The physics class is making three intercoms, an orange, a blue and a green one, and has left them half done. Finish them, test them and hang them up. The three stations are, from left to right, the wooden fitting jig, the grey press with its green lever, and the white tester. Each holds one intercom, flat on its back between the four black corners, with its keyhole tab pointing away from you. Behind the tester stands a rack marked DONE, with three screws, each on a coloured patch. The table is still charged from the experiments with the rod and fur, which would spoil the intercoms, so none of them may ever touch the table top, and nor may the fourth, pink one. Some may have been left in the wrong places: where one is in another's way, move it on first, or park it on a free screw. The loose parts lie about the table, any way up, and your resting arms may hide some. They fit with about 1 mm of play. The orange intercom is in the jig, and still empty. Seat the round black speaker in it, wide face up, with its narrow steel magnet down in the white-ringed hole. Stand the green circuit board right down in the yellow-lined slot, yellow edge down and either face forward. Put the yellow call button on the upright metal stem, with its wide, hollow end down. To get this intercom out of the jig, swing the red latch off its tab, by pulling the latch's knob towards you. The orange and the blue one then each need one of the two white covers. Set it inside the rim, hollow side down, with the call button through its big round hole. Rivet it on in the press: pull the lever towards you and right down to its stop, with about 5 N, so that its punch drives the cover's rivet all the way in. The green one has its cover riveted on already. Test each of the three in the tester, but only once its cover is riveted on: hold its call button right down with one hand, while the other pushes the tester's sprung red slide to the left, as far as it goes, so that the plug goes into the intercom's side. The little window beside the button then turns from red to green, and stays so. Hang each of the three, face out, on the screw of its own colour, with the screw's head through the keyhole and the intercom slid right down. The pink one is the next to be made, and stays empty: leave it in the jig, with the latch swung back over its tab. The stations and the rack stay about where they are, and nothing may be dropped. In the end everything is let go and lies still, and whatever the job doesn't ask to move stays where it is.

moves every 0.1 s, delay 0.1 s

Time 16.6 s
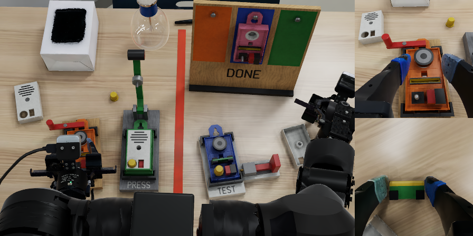C565 R585751371524586545588500453043e554678305 L445733349491542590600506507038e445685254

hold
hold
hold
hold
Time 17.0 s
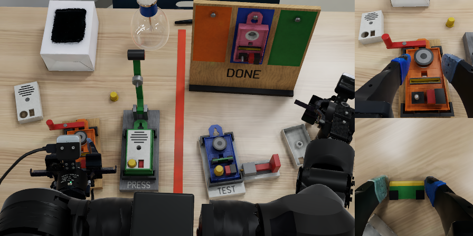C565 R585751370523587544588500453043e554678305 L445733349491542590600506507038e445684254

R502490498 L514496499502508503526
R503480497 L527491497505516507526
R492469496503500502490 L540487494508525510515
R481462494504500505490 L546485492509529512500
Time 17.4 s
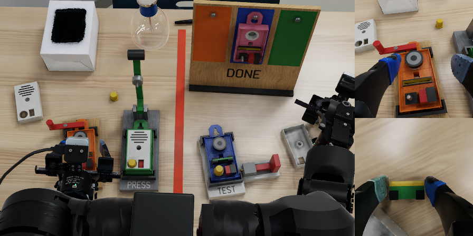C565 R584747368522588543588501452043e554681299 L451731348501538593599513493062e443684253

R457470491506500513490 L547485491510530514500
R441478491508501518490 L547484491510530514500
R433484488508500521490 L547486490512529514500
R434484487507500522490 L546487491515528515500
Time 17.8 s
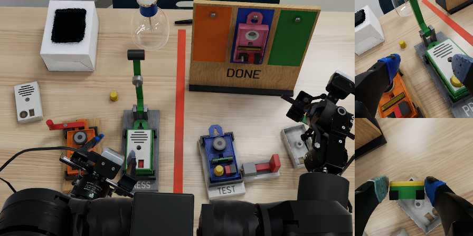C565 R567737364506587549585521452043e551687287 L470725344533529590584535458063e437682253

R438482488507502521490 L544491490520523516500
R437482488507502521490 L542493489524519515500
R435483487507501521490 L541498486523515513500
R436483486507501521490 L538498488524512512500
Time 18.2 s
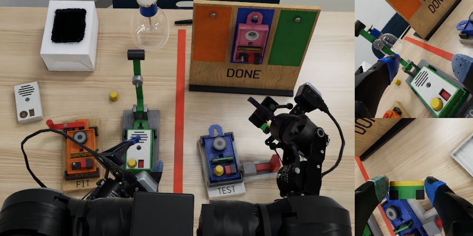C565 R541730359481580557573550454043e540690276 L487721339555513583558566451063e436683257

R435483486506501522490e480499474 L532500499516508508500
R436483486506501522490e484497475 L527501510508504504500
R445487487505500517490 L518497514505501500500
R452489489504500515490 L511497510
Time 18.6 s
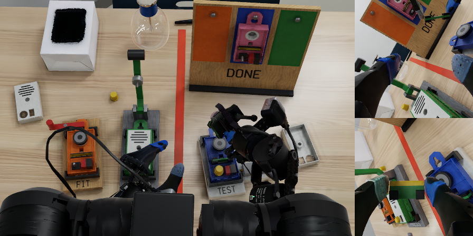C565 R516724354461566564554573457043e532690267 L498721338562503578545580461063e441686261

R473492495503500509490 L505498505
R490496499502500503490e504500496 L504498502e507502499
R500498501e509501499 L503499501e506501498
L502499501
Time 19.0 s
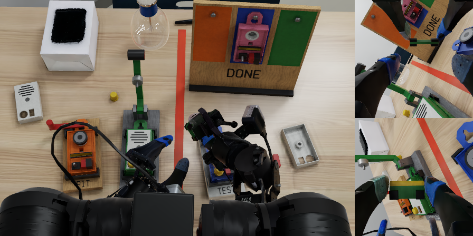C565 R507722352454559566545580460043e527689264 L500721340562502579546581462063e443687263

L502500499
L502501499
hold
hold
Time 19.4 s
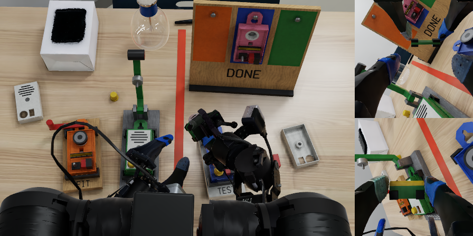C565 R507722352454559566545580460043e528689263 L500721340562502579546580462063e444688262

hold
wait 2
L505501507
L509501511500499500500
L509498512
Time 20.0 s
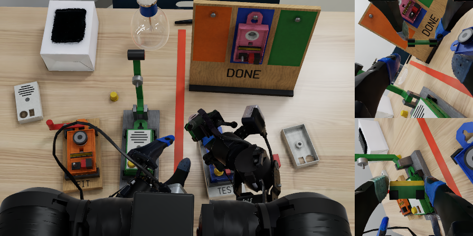C565 R507722352454559566545580460043e528689263 L501722341562502578546580461063e445688263

L508498510
L507500509
L506499509
L504498506
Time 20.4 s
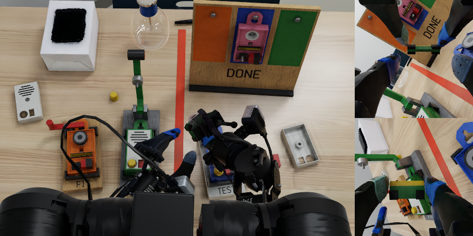C565 R507722352454559566545580460043e528689263 L503721344561502579546580462063e447689265

L504499505
L505500506
L506499507
L506499508
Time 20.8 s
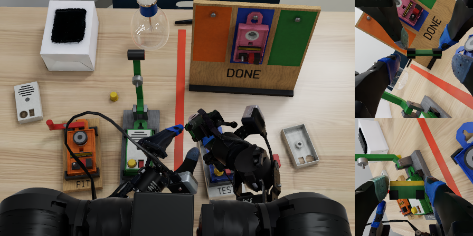C565 R507722352454559566545580460043e528689263 L505721347561502579546580462063e448690267

L504499505500500499460
L501499503500500499460
L501499501500500500460
L500500501500499500460
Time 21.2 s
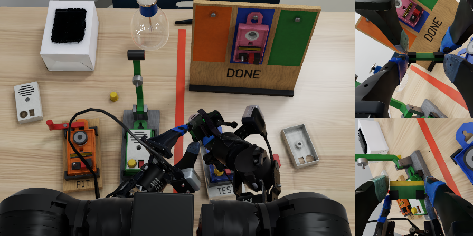C565 R507722352454559566545580460043e528689263 L506721348561501579547580462043e449690269

L500499501500500500460
L500499501500500500460
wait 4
R499500500500500500514
R499500500500500500512
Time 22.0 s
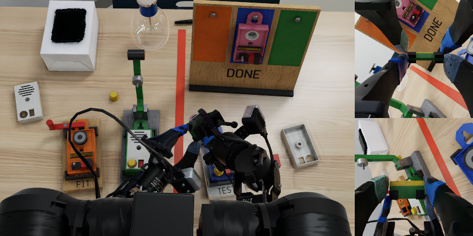C565 R507722352455559567545580460044e528689263 L506721348561502579547580462043e449690269

R500500500500500500510
hold
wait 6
R506494493
R513488485
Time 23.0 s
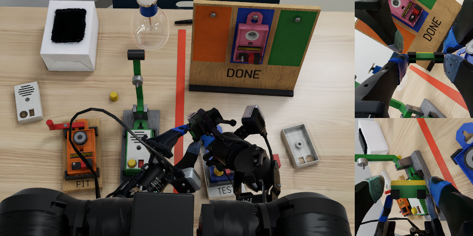C565 R507721352454559567545580460054e529689262 L506722348561502579547580462043e449690269

R516485481
R516483482e526494482
R509489489e523497489
R504498495
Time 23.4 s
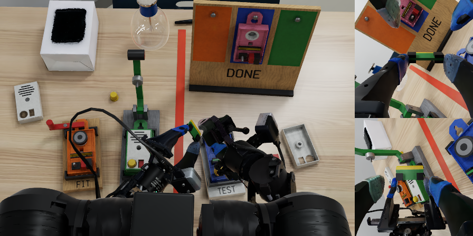C565 R512716345454559567544580460054e533687257 L506722348561502579547580462043e449690269

L484495497499502499490
L468490495499503499490
L449488493497504501490
Re512500501 L440488490495504501490
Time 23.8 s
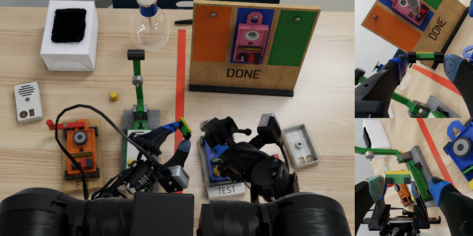C565 R512715344454559567545580460054e536687256 L499718348564501577548578460043e443688267

Re514500502 L435491493489496499490
L436497495482488497490
L448502497480482496490
L457506498479479495490
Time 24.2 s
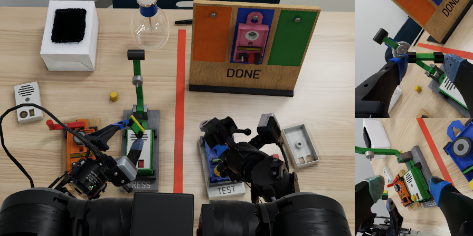C565 R512715344454559567545580460054e539687256 L475714347556512582556568452043e430681260

L465507499478478494490
Re510500502 L466507500478478494490
Re509500502 L467505501479478493490
L467505502480477493490
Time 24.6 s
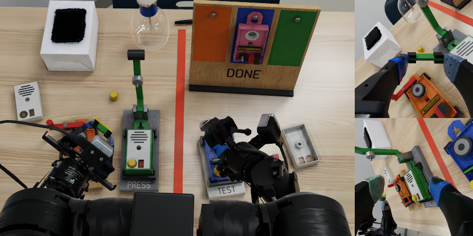C565 R512715344454559567545580460054e540686256 L459717348530536588575548455043e430678254

L468505502480477493490
L468504503480477493490
L471502505481478493490
L474501507481478493490
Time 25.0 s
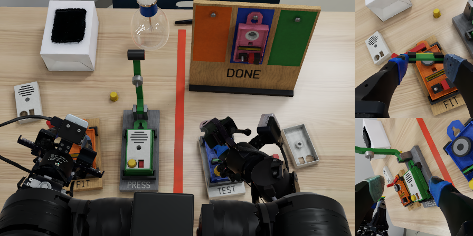C565 R512715344454559567545580460054e541686256 L444721347505562578591529471043e432680254

L483504505480479492490
L491505504480480491490
L506510500479483490490
L517515496478484489490
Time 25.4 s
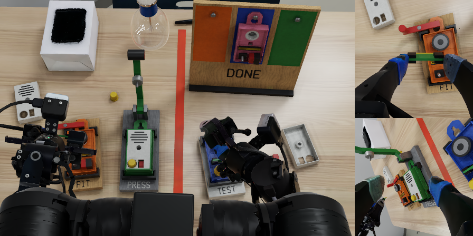C565 R512715344454559567545580460054e541686256 L438725346492584553599513494043e436685265

L524517496480488489490
L523517497483490490490
L514516499491494494490
L507516501497498497490
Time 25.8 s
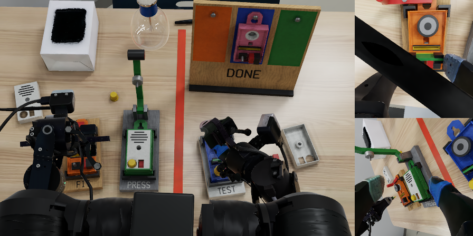C565 R512715344454559567545580460054e541686256 L444731343496596529600502509043e441689275

L502513500e495498501
L502510499e493498501
L498504500
L498502500
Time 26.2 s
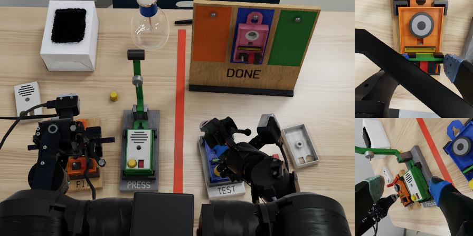C565 R512715344454559567545580460054e541686256 L446737343498597526599499511043e441689276

hold
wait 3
L499503499500501501490
L498505499
L498505498
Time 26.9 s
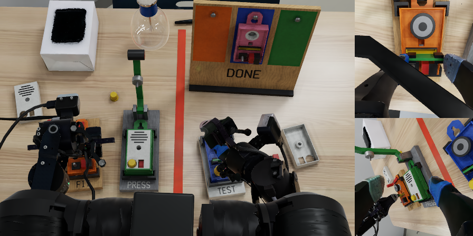C565 R512715344454559567545580460054e541686256 L446737344498596526599499510043e440689276

L499505498
L499506498
L500507498
L500508498e495498500
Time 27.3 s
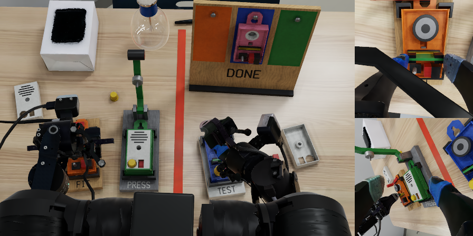C565 R512715344454559567545580460054e541686256 L445739344497596527599500511043e440689276

L501508499e494498500
L499506499
L500500500
hold
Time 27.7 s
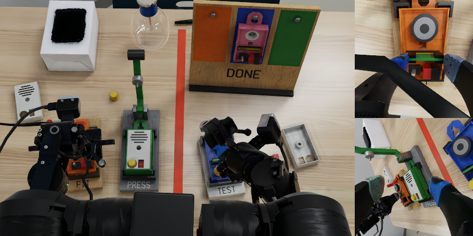C565 R512715344454559567545580460054e541686256 L446740344498596526600500510043e439688277

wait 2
L500502497
L499503496
L500505497
L501508498
L500500500
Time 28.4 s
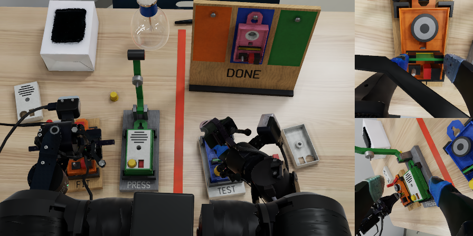C565 R512715344454559567545580460054e541686256 L446740344498596526600500510043e439688277

L500500500
L500500499
hold
L500495499
L500488499
L498485499
L497485500501500501490
L498494499
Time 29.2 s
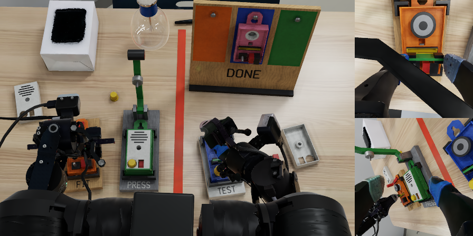C565 R512715344454559567545580460054e541686256 L446736343498597525600500509043e438688277

L501502499e493497500
L501505498e492497500
L500505498
L498505499
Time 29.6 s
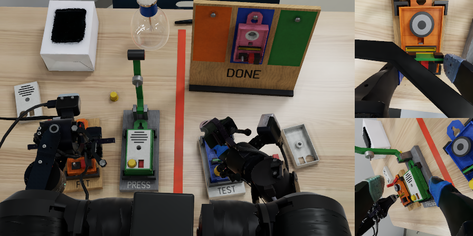C565 R512715344454559567545580460054e541686256 L446736343497596526600500509043e436687277

L499504499
L500502499
hold
hold
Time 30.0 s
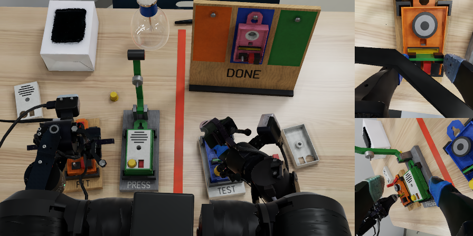C565 R512715344454559567545580460054e541686256 L445737343497596526600501510043e436687277

hold
L501502499501501500490
L500503499
L501505498
L502507498
L502505498
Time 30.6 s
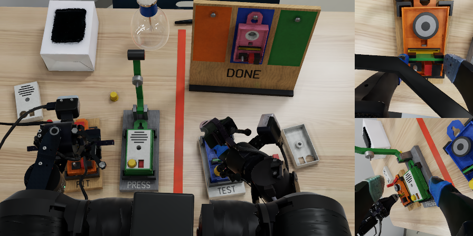C565 R512715344454559567545580460054e541686256 L445738343496596527600501510043e436687276

L502505498
L501506500
L501507500
L502507500e497499501
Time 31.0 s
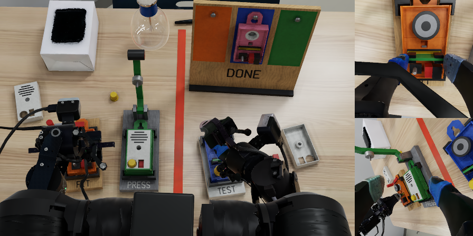C565 R512715344454559567545580460054e541686256 L445740343496596527600501510043e436687276

L502506500e497499501
L501506500
L501504500
L500500500
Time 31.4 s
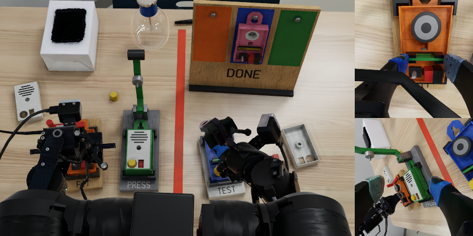C565 R512715344454559567545580460054e541686256 L445742343496596527600501510043e436687276

hold
hold
hold
L501501500500500500514
L501500500500500500508
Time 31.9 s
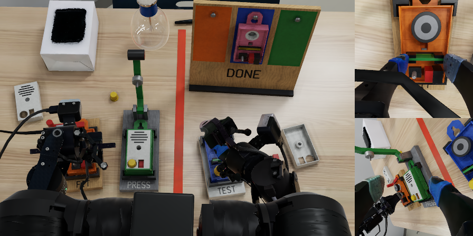C565 R512715344454559567545580460054e541686256 L445742344496596527600501510043e436687277

L500501500500500500506
L499500500
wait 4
L499492499
L498484498
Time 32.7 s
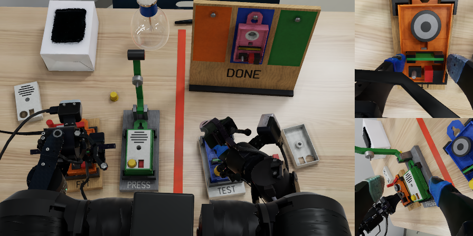C565 R512715344454559567545580460054e541686256 L446742343497596527600501509051e436687276

L497487499
L497495500
L498500499
hold
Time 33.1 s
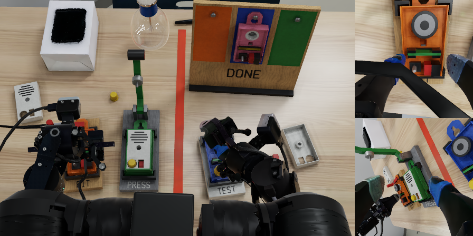C565 R512715344454559567545580460054e541686256 L446739343497596528600501509051e434687276

hold
L501488504502501500486
L504476508504503500486
L513484532513509498492
L521498553520515497500
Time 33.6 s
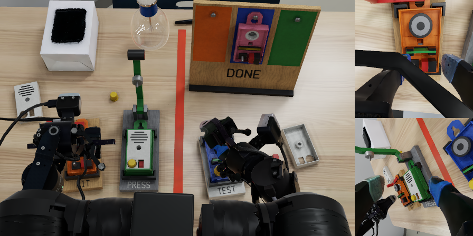C565 R512715344454559567545580460054e541686256 L446735343498596529600500507039e434686276

L526507560522517497500
L528506560522517496500
L523505555520515496500
L519505550518513497500
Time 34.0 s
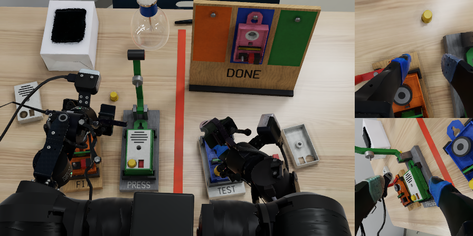C565 R512715344454559567545580460054e541686256 L456736368513580558598498481038e437687285

L514510535511508499500
L510515523505504499500
L508512513
L506507507
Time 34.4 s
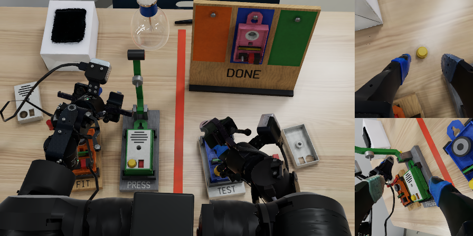C565 R512715344454559567545580460054e541686256 L459741380520572567596499471038e441686294

L505501504
L505499502
L503499501
L504499501
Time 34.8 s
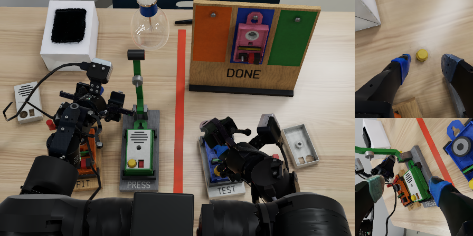C565 R512715344454559567545580460054e541686256 L460743381521571567596499471038e442686296

L504499501
L503499501
L503499501
hold
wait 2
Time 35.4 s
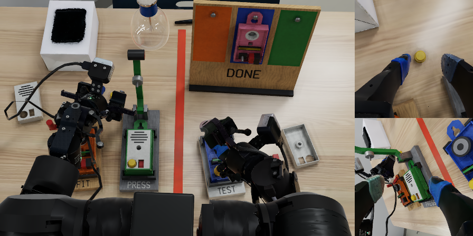C565 R512715344454559567545580460054e541686256 L461742382521571567596499471038e443686296

hold
L498507503
L497513505500499501500
L497514504
L500508504
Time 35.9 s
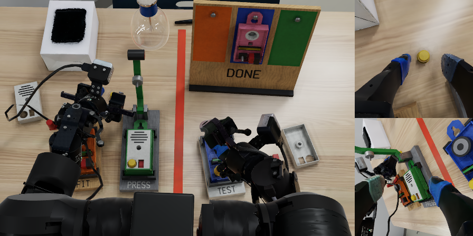C565 R512715344454559567545580460054e541686256 L460746383520571567596500471038e444686298

L500506504
L501506504
L501507503
L502507503
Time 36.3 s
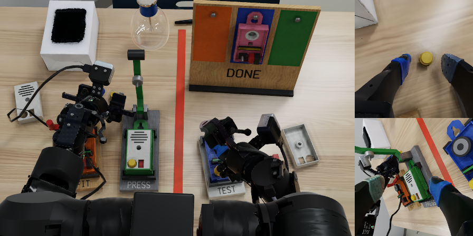C565 R512715344454559567545580460054e541686256 L460749384520571567596500471038e445685302

L501506503
L502505503
L501503502500500500462
L501501501500500500462
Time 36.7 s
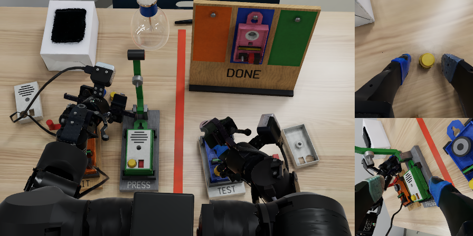C565 R512715344454559567545580460054e541686256 L460751385520571567596500472031e447683305

L501499501500500500477
L500499500500500500484
L500500500500500500484
L499500500500500500484
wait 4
L498492499
L496483498
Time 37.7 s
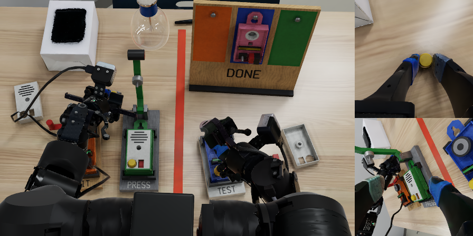C565 R512715344454559567545580460054e541686256 L461751385521571567596500471016e447683304

L491472490501498500490
L486470478500495501490
L482477459500491500490
L477486445500488500490
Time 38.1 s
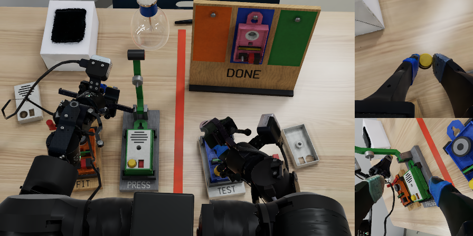C565 R512715344454559567545580460054e541686256 L460740382519571568596500473016e442686296

L475493435498486500490
L476494434498486501490
L478492436498486500490
L478491437498486500490
